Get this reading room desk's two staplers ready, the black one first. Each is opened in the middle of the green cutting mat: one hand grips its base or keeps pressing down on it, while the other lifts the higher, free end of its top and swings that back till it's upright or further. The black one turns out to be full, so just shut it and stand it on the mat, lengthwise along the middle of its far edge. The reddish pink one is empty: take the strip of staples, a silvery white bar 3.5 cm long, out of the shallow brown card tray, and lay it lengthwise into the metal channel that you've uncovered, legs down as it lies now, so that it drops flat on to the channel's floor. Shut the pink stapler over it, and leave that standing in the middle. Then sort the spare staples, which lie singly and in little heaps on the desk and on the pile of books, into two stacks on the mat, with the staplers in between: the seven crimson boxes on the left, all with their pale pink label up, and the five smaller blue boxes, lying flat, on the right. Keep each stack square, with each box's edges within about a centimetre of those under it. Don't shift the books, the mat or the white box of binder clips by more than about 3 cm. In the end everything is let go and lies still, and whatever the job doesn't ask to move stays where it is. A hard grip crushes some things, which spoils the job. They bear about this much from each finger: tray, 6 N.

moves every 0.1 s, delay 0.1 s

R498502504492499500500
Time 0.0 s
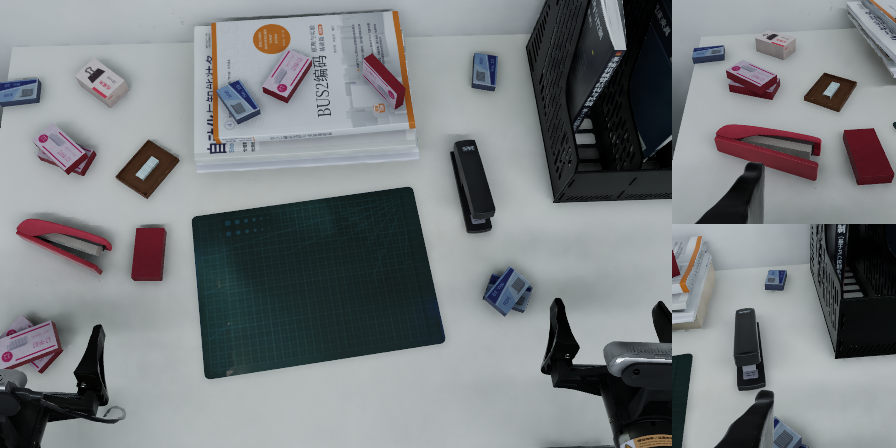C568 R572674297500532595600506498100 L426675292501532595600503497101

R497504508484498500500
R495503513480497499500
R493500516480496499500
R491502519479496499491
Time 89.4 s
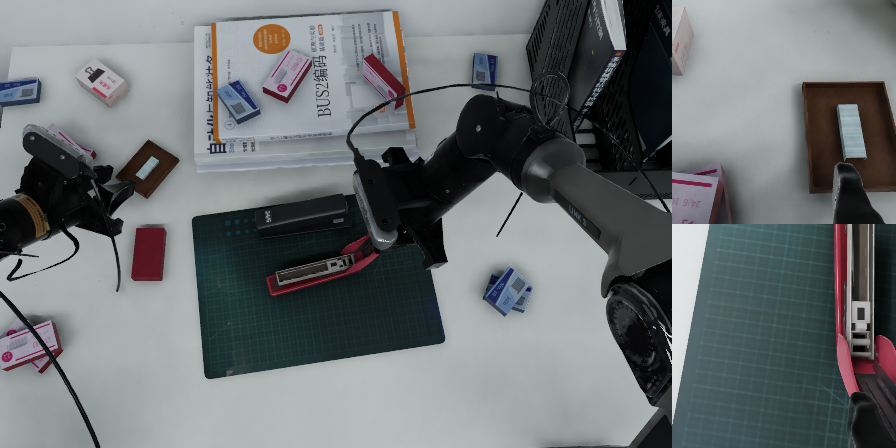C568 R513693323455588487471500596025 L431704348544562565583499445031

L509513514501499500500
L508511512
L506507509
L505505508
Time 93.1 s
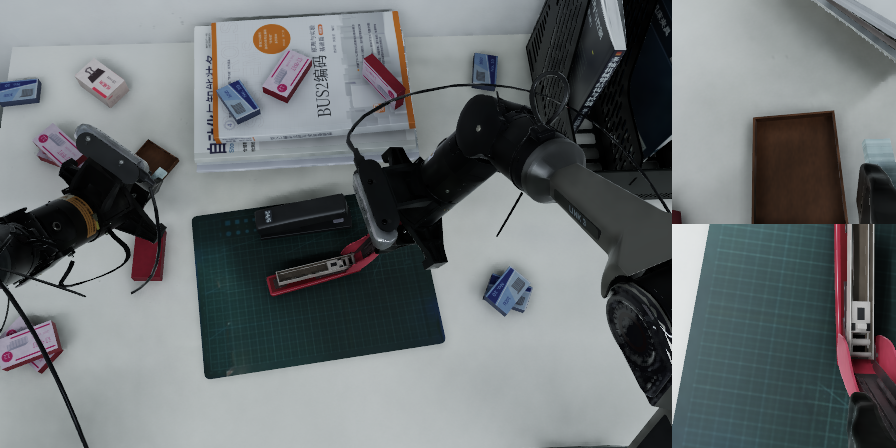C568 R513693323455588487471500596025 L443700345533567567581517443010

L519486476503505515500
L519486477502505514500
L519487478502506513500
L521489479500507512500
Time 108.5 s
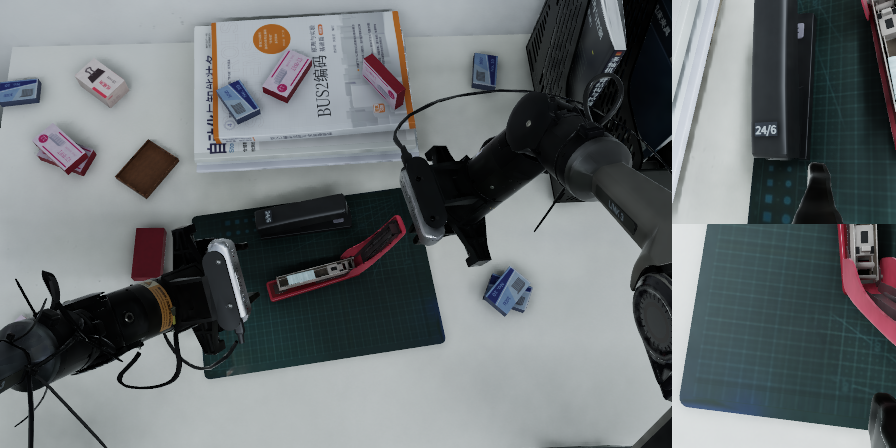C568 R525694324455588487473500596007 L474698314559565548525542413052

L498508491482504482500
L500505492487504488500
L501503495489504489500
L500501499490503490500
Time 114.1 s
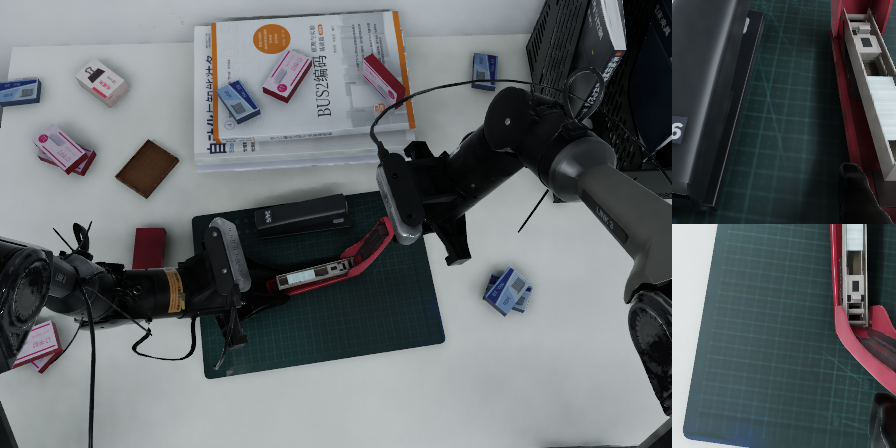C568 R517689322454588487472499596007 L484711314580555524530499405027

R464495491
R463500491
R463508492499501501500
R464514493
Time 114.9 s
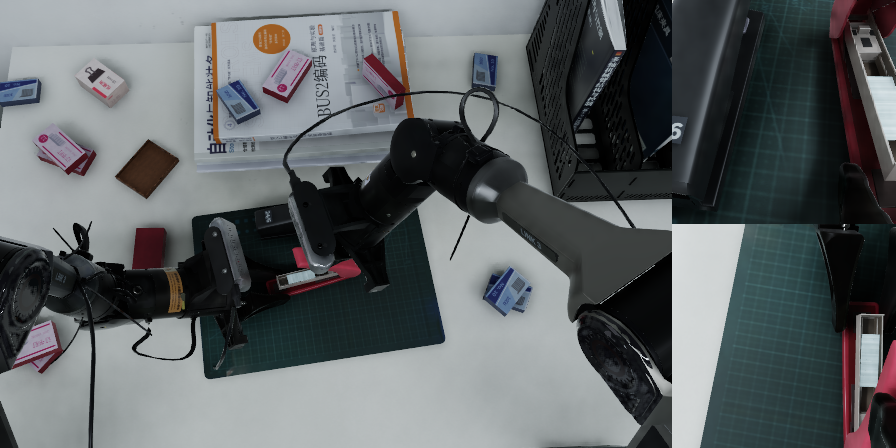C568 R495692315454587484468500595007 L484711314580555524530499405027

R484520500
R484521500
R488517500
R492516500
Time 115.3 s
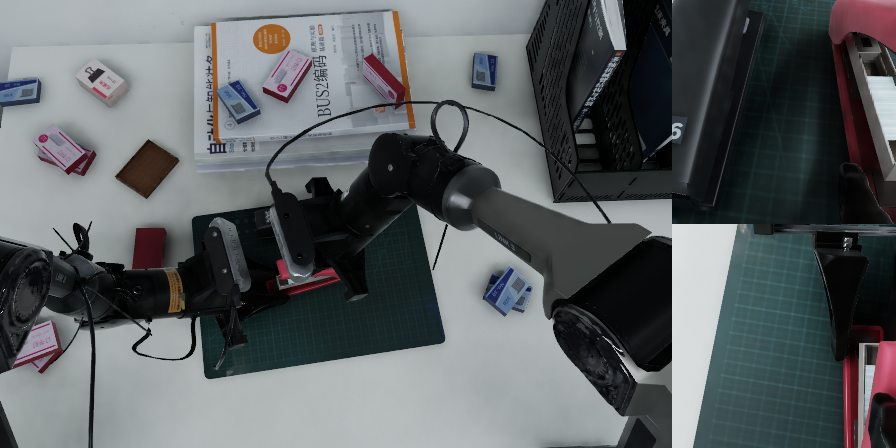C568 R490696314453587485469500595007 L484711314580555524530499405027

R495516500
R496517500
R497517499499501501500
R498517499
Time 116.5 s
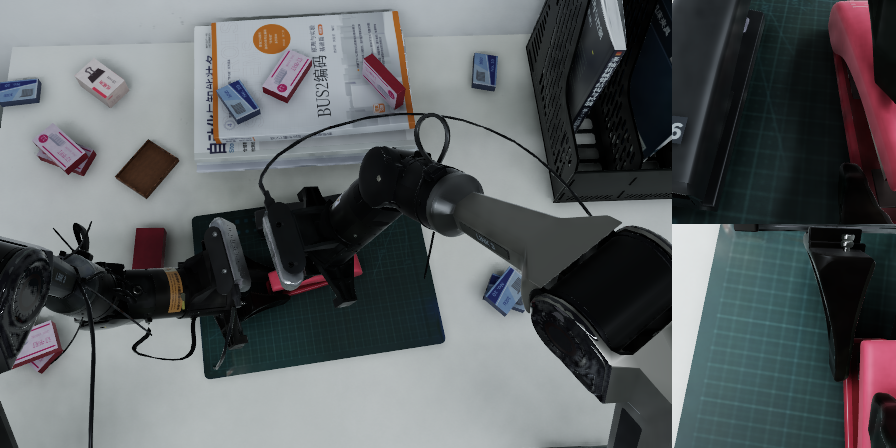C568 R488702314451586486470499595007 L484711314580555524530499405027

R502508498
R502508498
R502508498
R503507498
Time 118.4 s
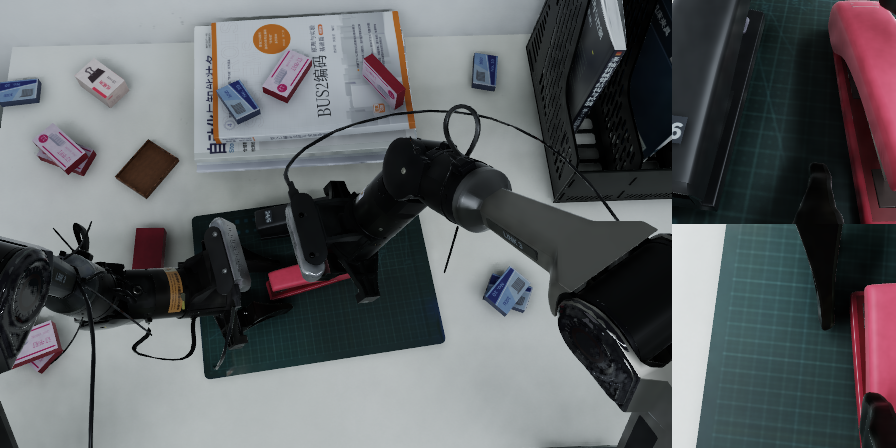C568 R497698315456588486476504597018 L484711314580555524530499405052

R539488498497515490512 L482489495
R539488498497515490516 L474485492503499503500
R538488498498516491511 L469484488505499506500
R539488498498516491516 L470488487508498512500
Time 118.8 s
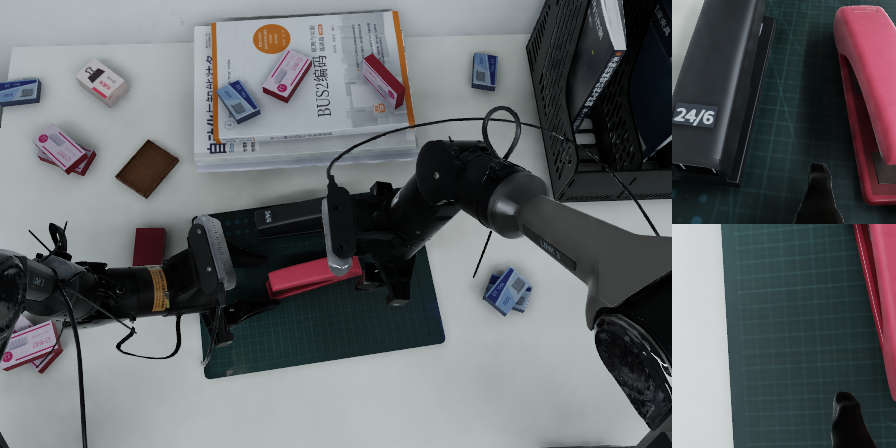C568 R510697314464593488493510599040 L479707314579555527531503405052

R539488498499516491512 L472493489512498516500
R539489499499517490516 L474496491514498519500
R539489499499517490512 L474497492514498519500
R539489499500518490516 L474497493514498520500
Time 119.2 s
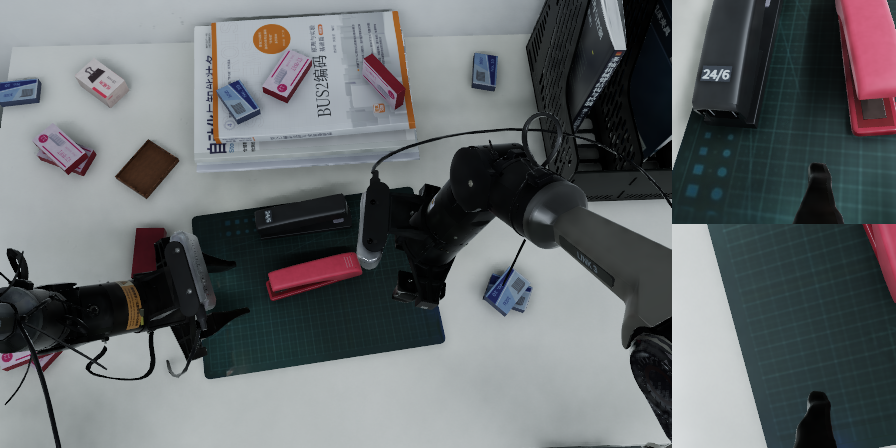C568 R522697313473596491512513598061 L470704311568564537531520407052

R539489499500518490512 L473498493513498520500
R540489498501518490511 L472498492513498521505
R540490498501518490506 L470497492512498521505
R540490499501519490500 L468496491511498522500
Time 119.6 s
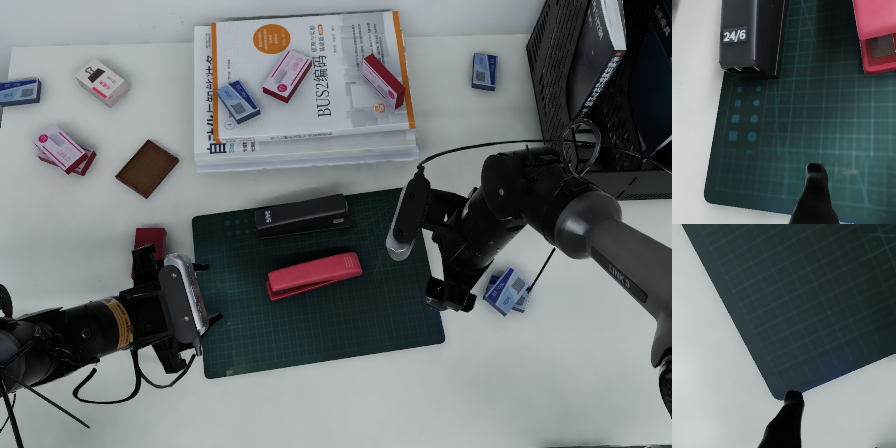C568 R536696312483598495535511593080 L460702309550571550523544413056

R540490499501520490500 L467496492510498522500
R540490499502520490500 L464496491508498523500
R539490498502519490500 L461495491507497524500
R533490499503516492500 L459495490504496523500
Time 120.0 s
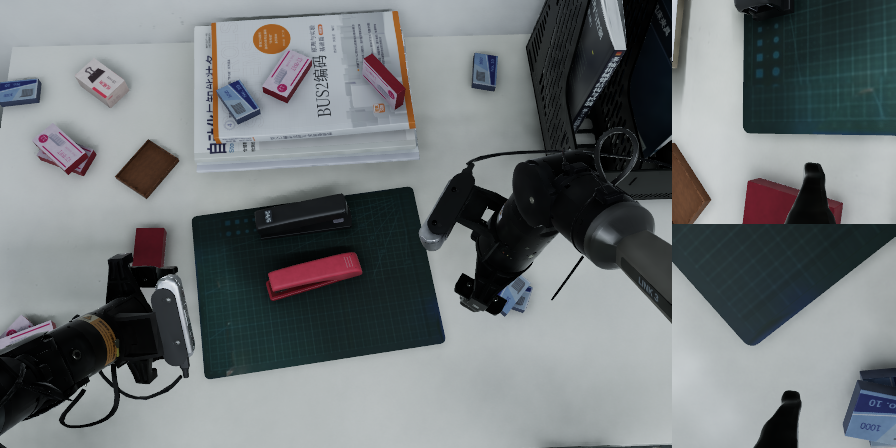C568 R548695312494600497555506583080 L450699307530575559512558419056

R527490499503513493500 L458496489502495523500
R517490500502508496500 L458496487497494521505
R510491501502505498500 L459496486494493519505
R505491502502502499500 L461496485489493516500
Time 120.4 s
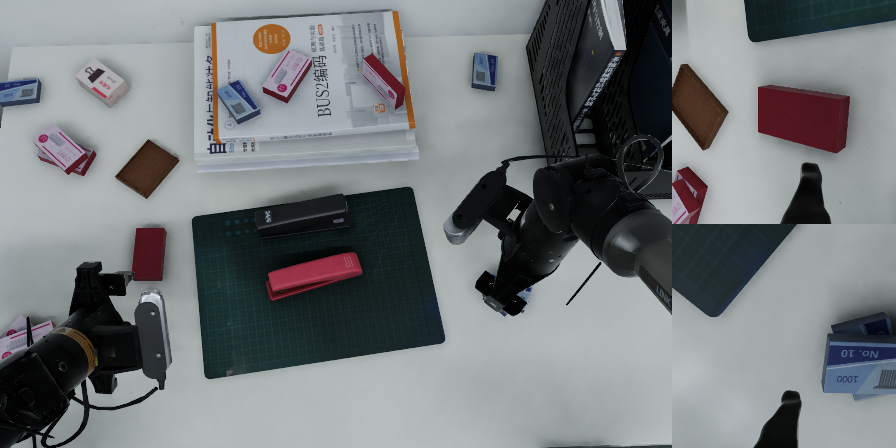C568 R553695311498600498564503577080 L438697304510580560502560420059

R504491502 L464494487487491513500
R504491502 L465493488484490510500
R504491502 L465492488482488508500
R503493502 L467493488480487504500
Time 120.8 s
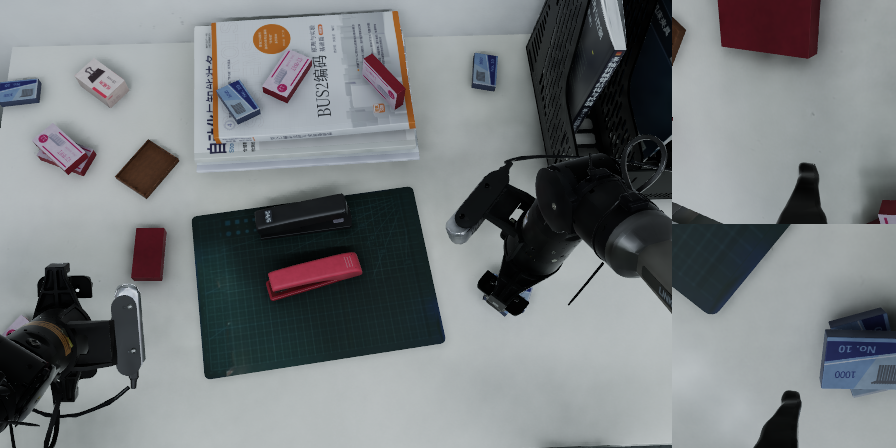C568 R554694311499600498564502577080 L427695300493588547503547412060

R501495502 L469494488479486501500
R500496503 L472496488479486498500
R500498503 L476497488480487496500
R500499502 L484498490486491496500
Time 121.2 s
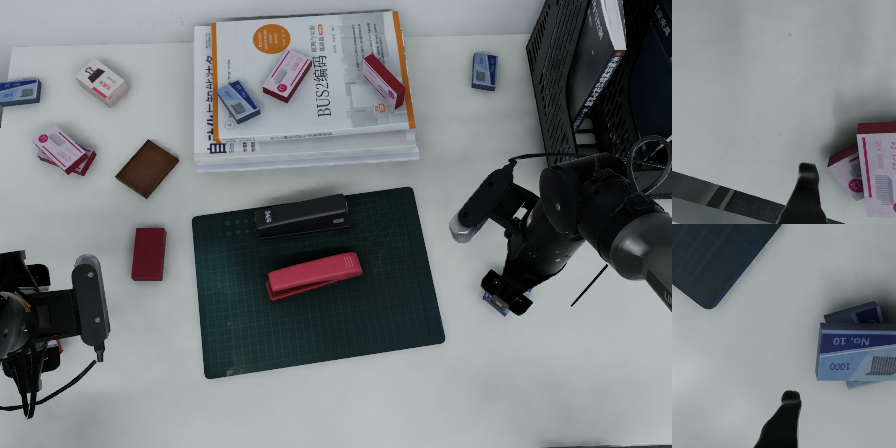C568 R555693311499600499564501577080 L417692298486596526517528406060

L487499491488493495500
L488498492489493495500
L488498493489493494500
L491499493490494495500
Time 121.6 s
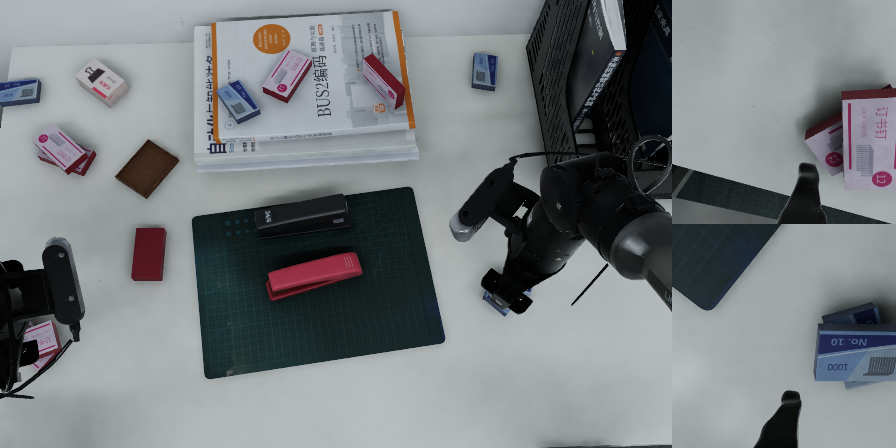C568 R555693312499600499564501576080 L412692296490599513528515405060

L492499494492495495500
L492499494493495494500
L492499494493495494500
L493499494493495494500
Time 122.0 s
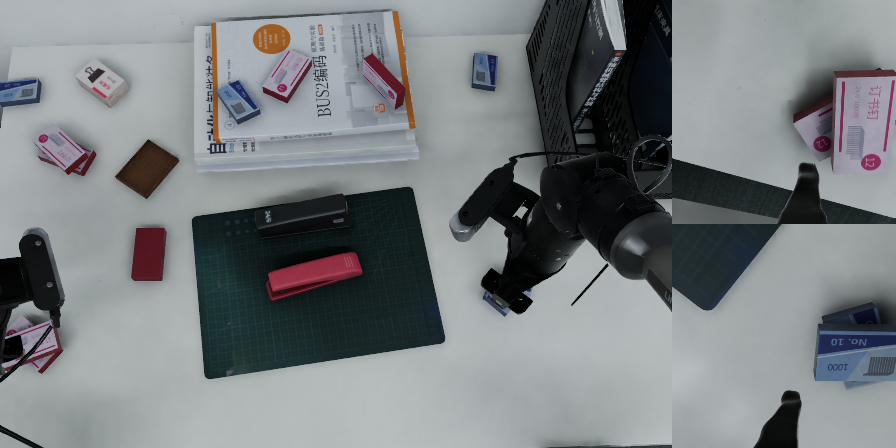C568 R555693312499600499564501576080 L409691295495600505535506406060

L496499495495497496500
L499500495496498497500
L500500496497499498500
L500500496
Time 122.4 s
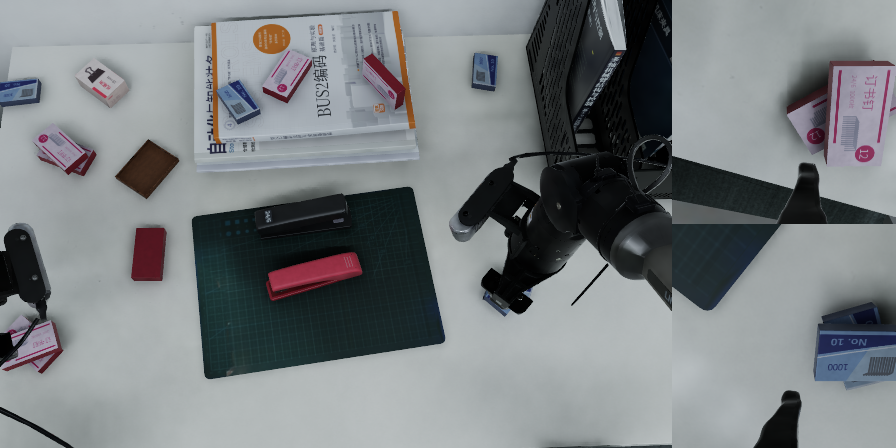C568 R555693312499600499564501576080 L408691295499600501538502408060

L500500497
L500501497
L501501497
hold
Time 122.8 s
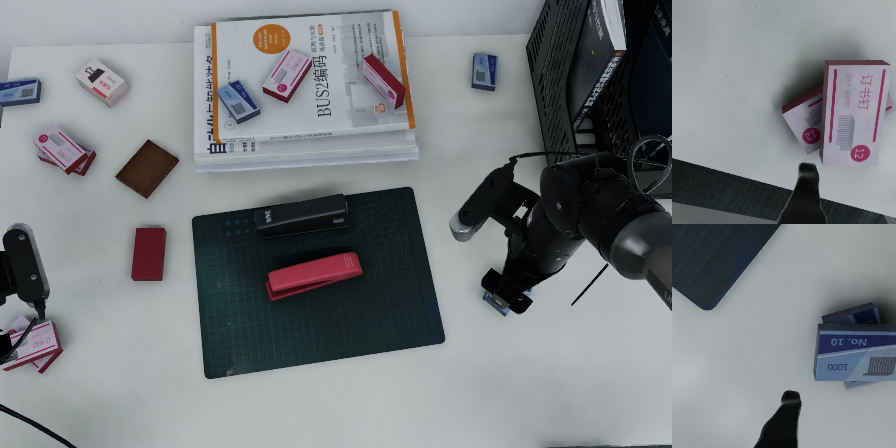C568 R555693312499600499564501576080 L408691294500600500538500408060

hold
hold
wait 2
R500508500 L500509500
R500516500 L500518500
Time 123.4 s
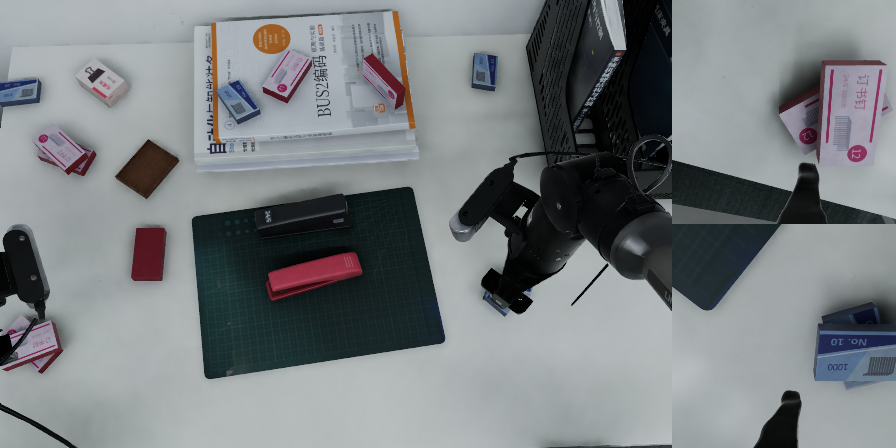C568 R555693312499600500564501576080 L408691294500600499539499408060

R500526498 L500528500
R500533496 L500533501
R500534496 L500533501
R500532497 L500530501
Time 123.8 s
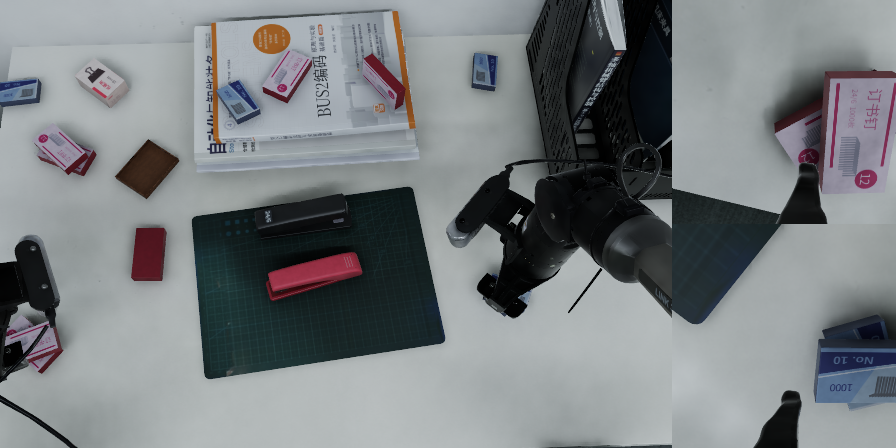C568 R554699312499600501564500576080 L408699293501600498539498408060

R500527497 L501525501
R501523496 L501520501
R501516496 L500513500
R501511495 L500507499
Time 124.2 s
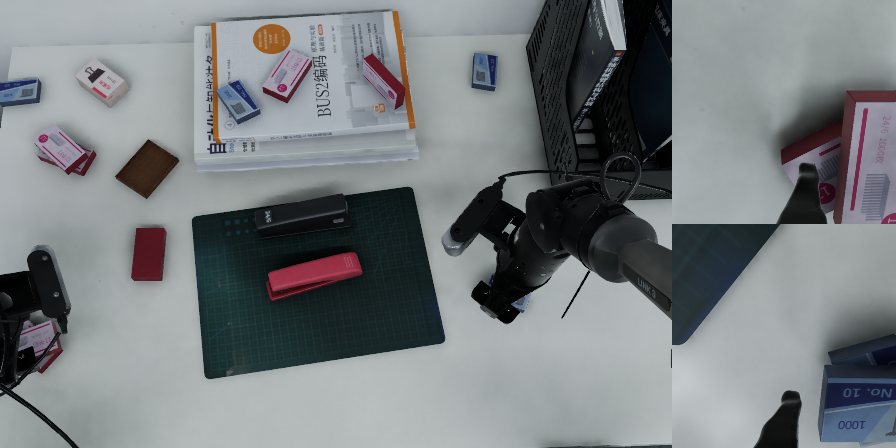C568 R554706312499600501564500577080 L408707294501600499539499408060

R501508495 L501504499
R501507494 L501503499
R501507494498500499494 L501502499500500501494
R501507494498500499494 L501502498500500501494
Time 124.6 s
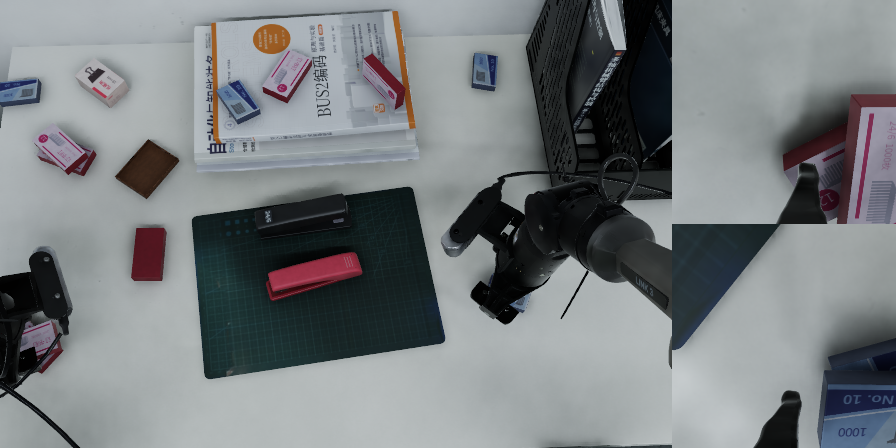C568 R554706312499600502564500577078 L408707294501600499539499408059

R501506496499500500489 L501502498500500501489
R500503498499500500489 L500501499500501501489
R500501499500500500489 L500500500500501501489
R500500499500500500489 L500500500500500500489
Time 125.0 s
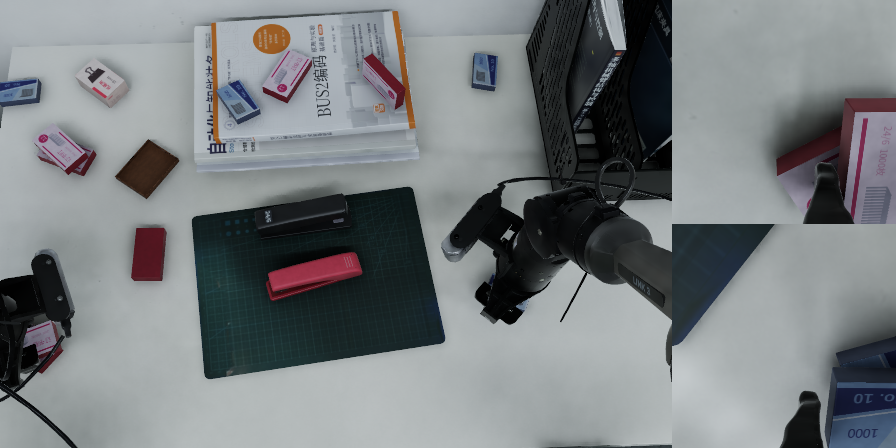C568 R555708311499600500565500576064 L408708293501600499539499408045

R499500500500500500489 L499500500500500500489
R499500500500500500489 L499500500500500500489
R500500500500500500489 L499500500500500500489
R500500500500500500489 L499500500500500500494
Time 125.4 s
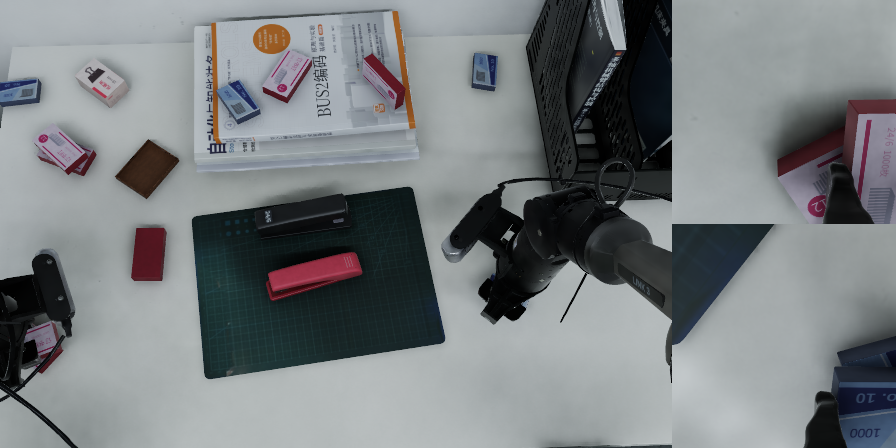C568 R555708311499600500565500576053 L408708293500600499539499408036

R500500500500500500494 L500500500500500500494
R500500500500500500494 L500500500500500500494
R500500500500500500494 L500500500500500500505
R500500500500500500505
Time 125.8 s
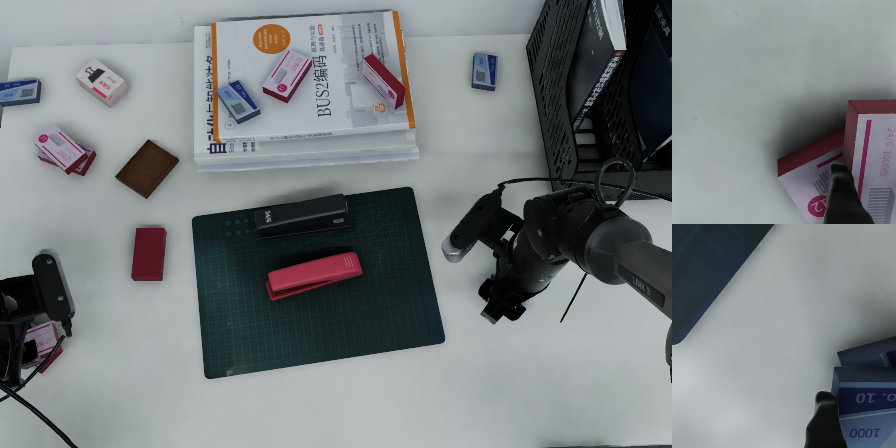C568 R555708311499600500565500576053 L408708293500600499539499408036

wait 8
R499490500 L500490500
R499480500 L501479501
R491477504500493500500 L509474506501494500500
R483478508500486500500 L517472512503487501500
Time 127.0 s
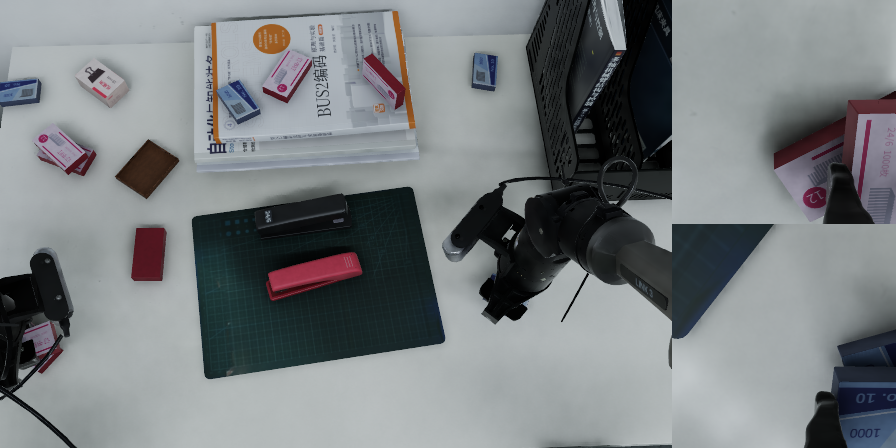C568 R555706311499600499564501577053 L409705293501600499539499408036

R476486510500480500500 L525479516504481500500
R474492511500477500500 L528485518504478500500
R473498511499476500500 L531490518503477499500
R472501511499476500500 L532491519503476499500
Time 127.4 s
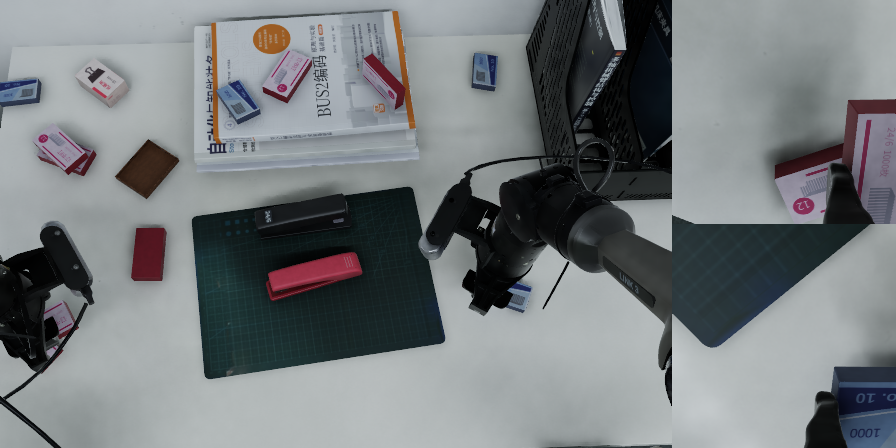C568 R547702314499600500547500588053 L416700298500600501556501417036

R471501511499476500500 L533493517502476498500
R471501510500476500500 L533495516501476498500
R470500511500476500500 L534497515500476498500
R469500511500476500500 L534498515500476498500
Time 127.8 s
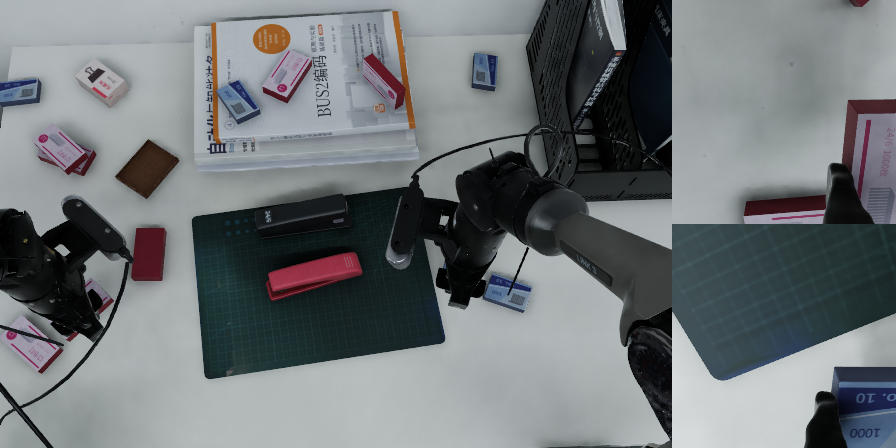C568 R536704318499600499519501598053 L428699304500600503578502437036

R469500512500477500500 L535499513500476498500
R470501511501477500500 L535500513500476498500
R475500509501481500500 L536501512500476498500
R480499508501484500500 L536501512500476498500
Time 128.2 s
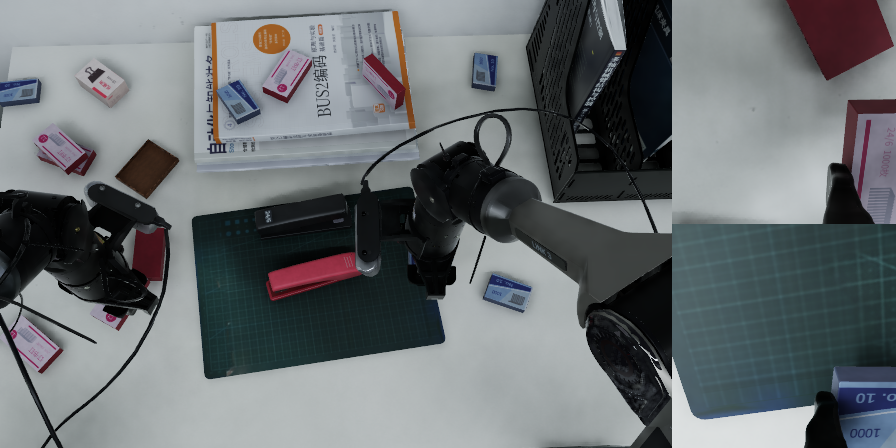C568 R527705321499600500498500600053 L438700307500600502590500456036

R489498505500490500500 L536502511500476498500
R495498503500494500500 L536502510500476499500
R498497501 L536503509500476499500
R499497501 L534503508500478499500
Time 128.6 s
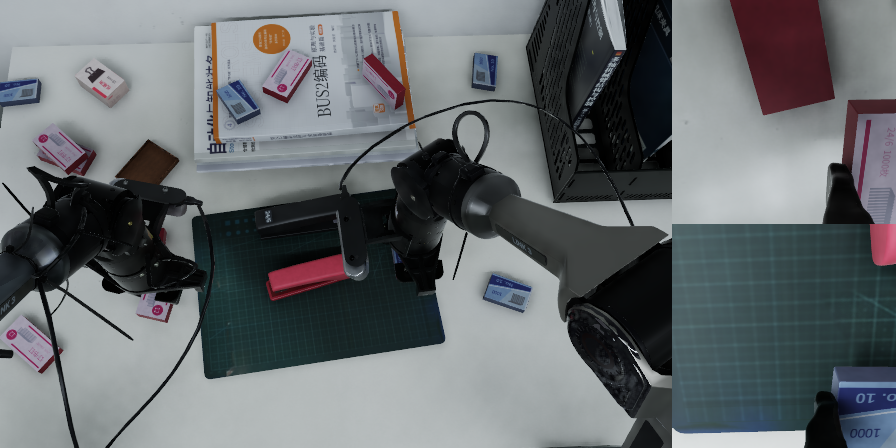C568 R523706322499600500488500599053 L449702309500600500598500481036

R499497501 L525501507500484499500
R499497501 L521501506500486499500
R499497501 L519501506501488499500
R499498501 L518501505501489499500
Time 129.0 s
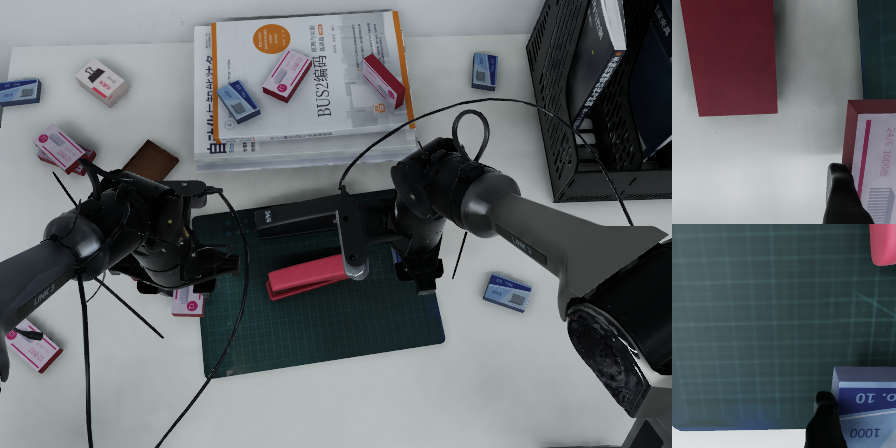C568 R523705322499600500487500599053 L457704311500600499600500500036

L516500505501491499500
L514499505501492499500
L513499504501493499500
L513499504501494499500
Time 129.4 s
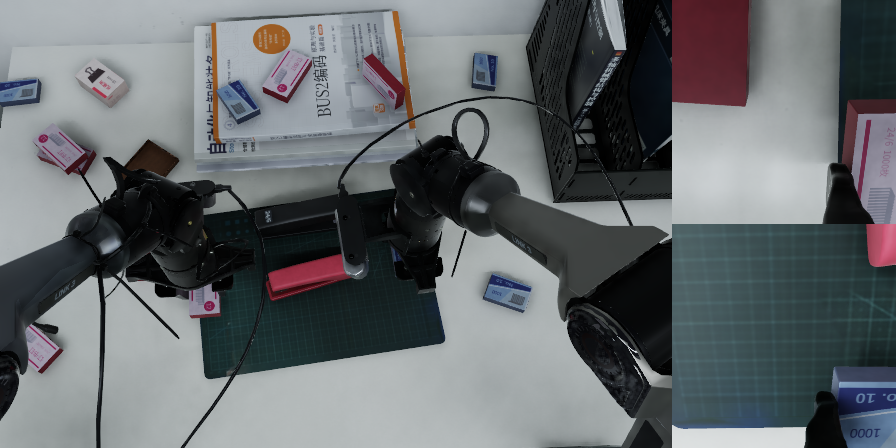C568 R523705322499600500486500599053 L461705311500600498599500510036

L513499504501494499500
L512498504501494499500
L509498504501496499500
L506497504
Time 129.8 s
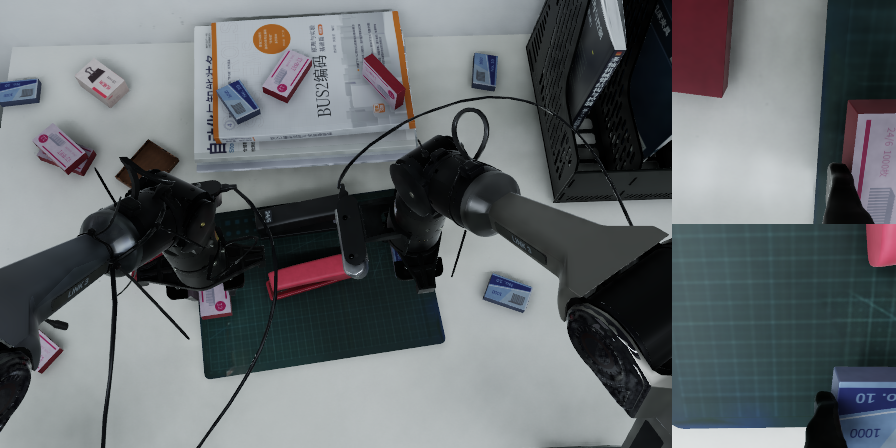C568 R523705322499600500486500599053 L463706311500600498599501517036

L505496504
L505496504
L505496504
L505496504
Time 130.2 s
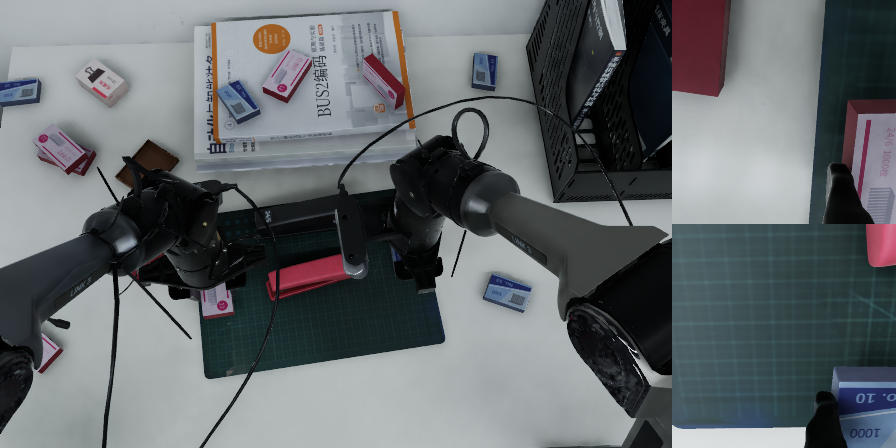C568 R523705322499600500486500599053 L464706311500600498598501517036

L503497503
L502498502
hold
hold
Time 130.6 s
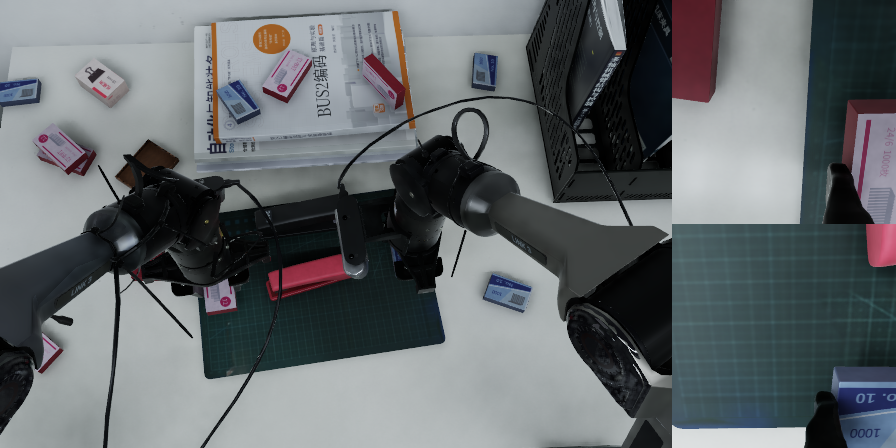C568 R523705322499600500486500599053 L464705312500600499598500518036

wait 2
R498505497 L502506498500501500500
R496511493500499499500 L505512497500502500500
R497514494 L504515497
R499515496 L501515497
R501511499 L498512497
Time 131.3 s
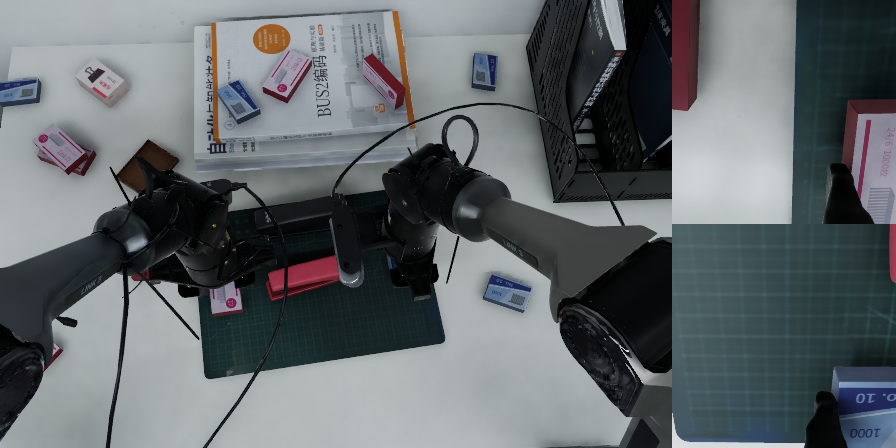C568 R522707320500600499484501599053 L466708312500600499599500516036

R502508499 L498509497
R502506499 L498507497
R502505499 L498506497
R502504500 L498505497
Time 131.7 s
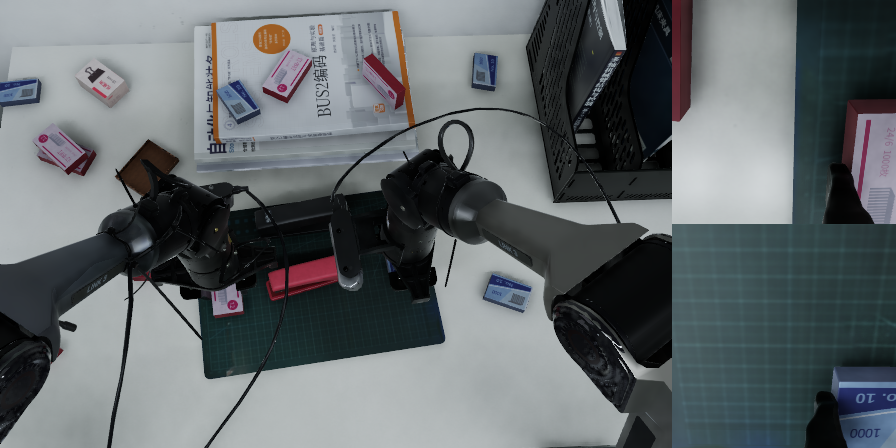C568 R522709320500600499484501599053 L466710312500600500599500516036

R502504500 L498504496
R502503499 L498504496
R502503499 L498504496
R501501500500500500528 L498503497499500501527
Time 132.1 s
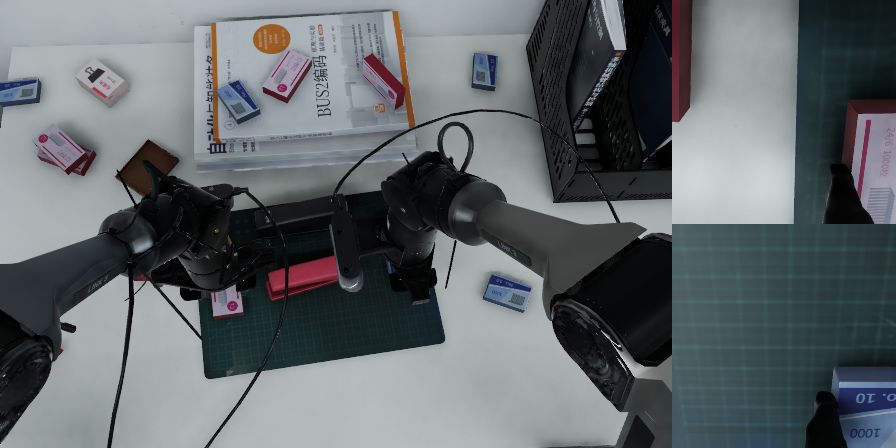C568 R522710320500600500484500599053 L466710312500600499599500516036

R500500500500500500528 L499502498499500501527
R500500500500500500516 L499501499500500500516
hold
hold
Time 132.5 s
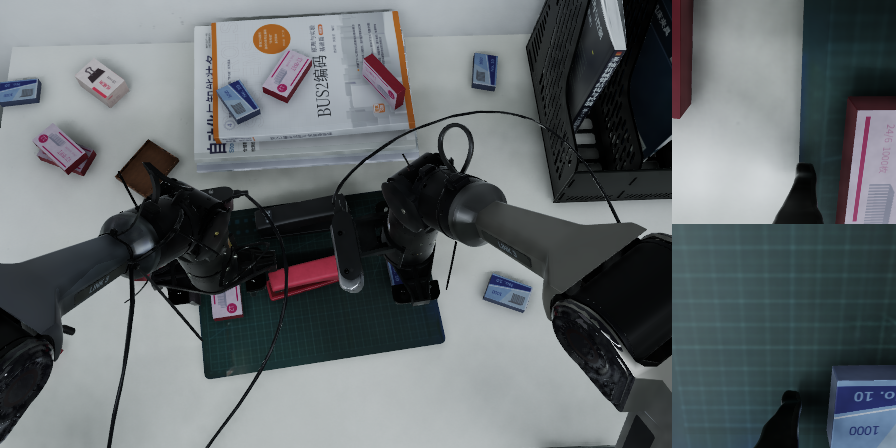C568 R522710320500600500484500599079 L466711311500600499599500516062

hold
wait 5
R500490500 L500488501
R500480500 L500477500
R506471499500503500500 L494469506501497501500
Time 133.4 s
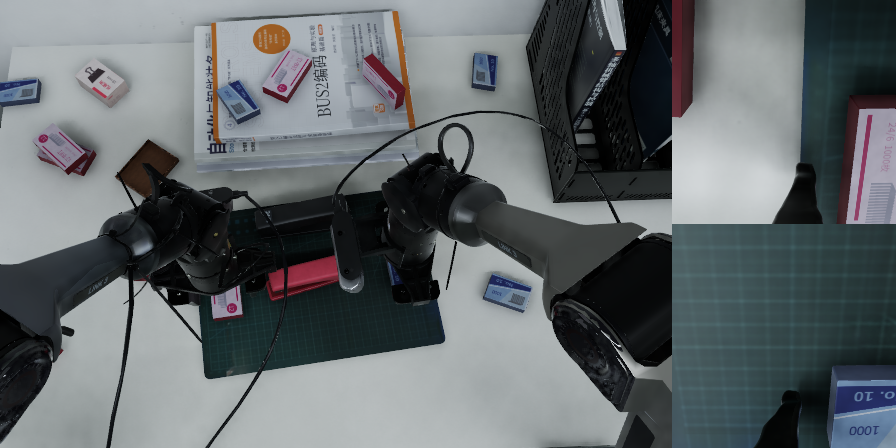C568 R522710320500600499484501599079 L466710311500600499599500516062

R511463498500505501500 L488466512502495501500
R521470495500510500494 L480474520503491502500
R528478493499514500494 L474482524504489502500
R533486490499517500491 L471488527504487503500
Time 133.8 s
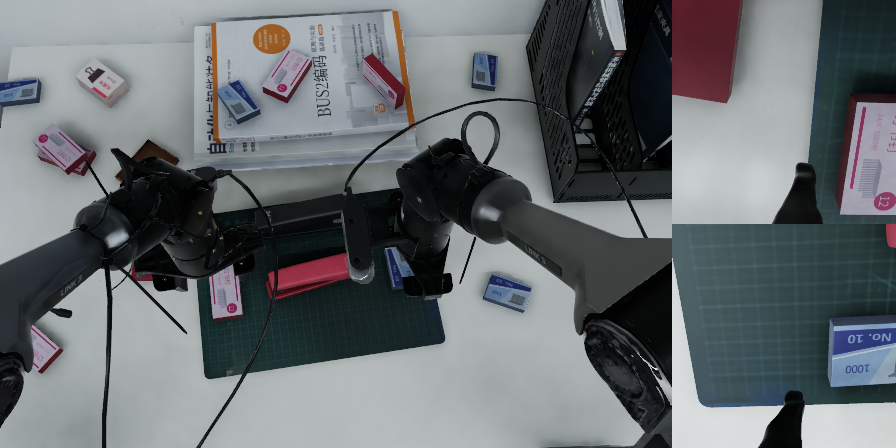C568 R527701319500600500493500600074 L461701316499600501597501523062

R535490488498517500493 L471489528505487503500
R534491488499518500492 L471489528505487503500
R534490488499518500494 L471491527505488503500
R533490488500519500494 L470492527505488503500
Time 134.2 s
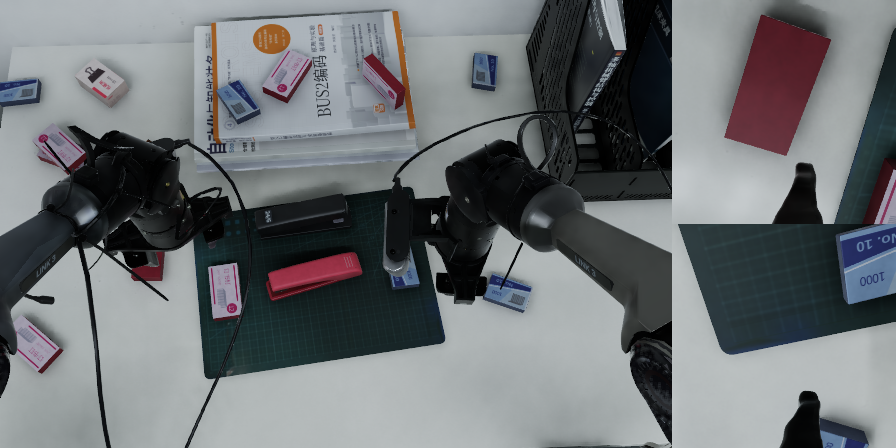C568 R538699317501600499509501600065 L452699323496600506593502535062

R534490488500520500500 L470493527504488503500
R533491488500520501500 L470493528504488503500
R532491488500520501500 L470493528504489503500
R526492490500517501500 L470493527504489504500
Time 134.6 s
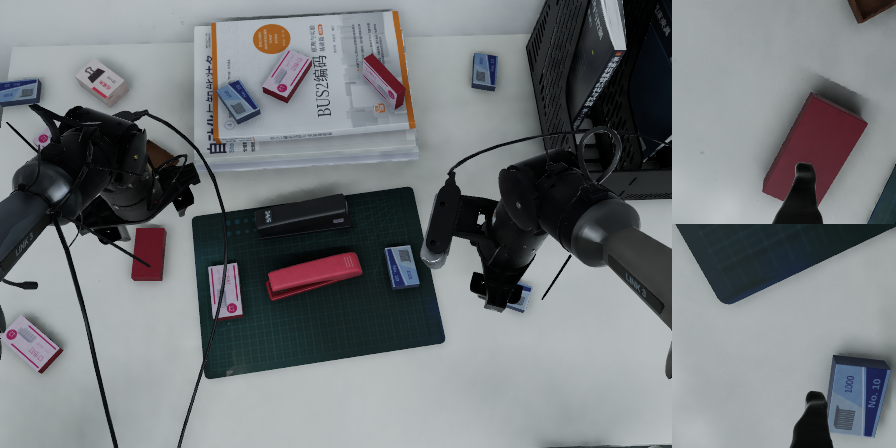C568 R550696314500600499533500594060 L442697332492599511587502549062

R520493491500514501500 L469493526505489504500
R511495493500508501500 L469493526505489504500
R505496495500504501500 L469493527505489504500
R501497496 L469493528505489504500
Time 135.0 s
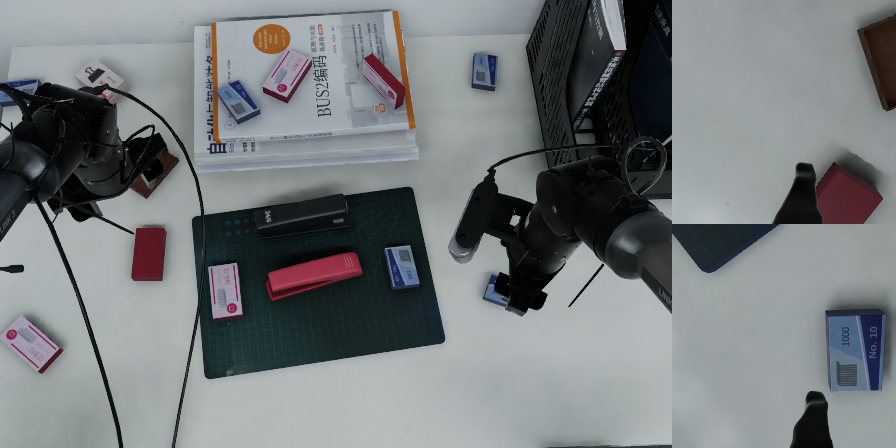C568 R555695312500600500542500591060 L433695339487598514582502558062

R500497497 L469493528505490503500
R500497498 L469493527505490503500
R500497498 L472493524505491503500
R500497498 L479494518504493503500
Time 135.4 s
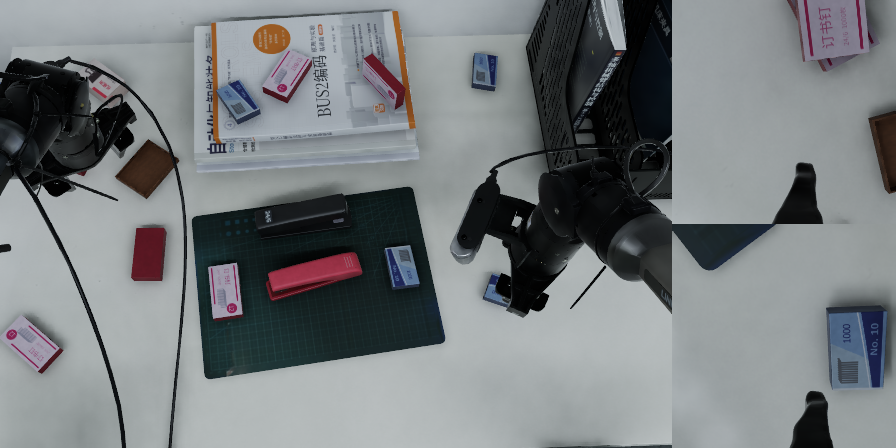C568 R556695312500600500543500590060 L423694348483597518575501566062

R500498498 L482495515503494503500
L484495514502495503500
L484495513502495502500
L486496511502496502500
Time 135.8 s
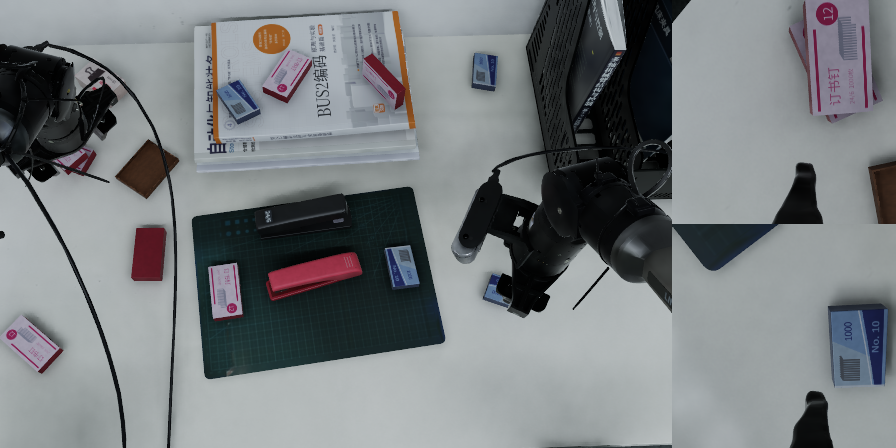C568 R556694311500600500544500590060 L418693353479596521571500571062

L488497509502496502500
L490497508502497502500
L490496508501497502500
L490496508501497501500
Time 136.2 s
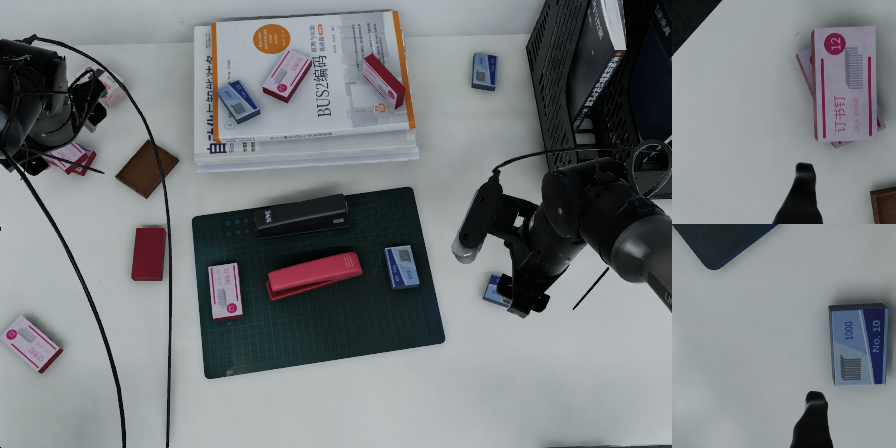C568 R556694311500600500544500590060 L415692355477595521569500573062

L490496508501497501500
L492497506501497501500
L494498504
L496498502
